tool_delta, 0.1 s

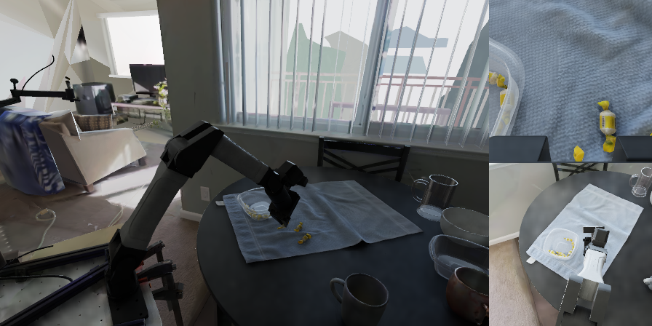R 138 545 719, 38 79 48, 77 1 -64, 12. Camera 587, 0 40 92, 100 0 0

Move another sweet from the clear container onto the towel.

R496507512498502502496
